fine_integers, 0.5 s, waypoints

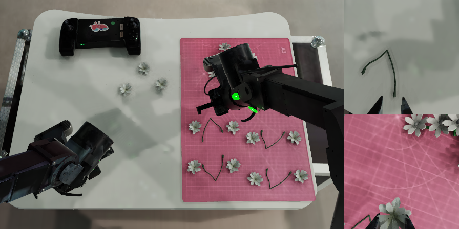R 402 -145 53, 35 11 -93, 34 -94 2, 22. L 231 188 57, 29 17 -94, 50 -87 0, 17. Camera 0 -4 845, 42 -2 -91, -2 -100 1
40152,-14463,5314,-29924,-5292,-5743,2193,23050,18760,5730,-29061,-7731,-5074,1701

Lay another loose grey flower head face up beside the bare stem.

41285,-21965,2908,-30205,-2994,-6474,1746,23060,18751,5738,-29058,-7736,-5067,1792
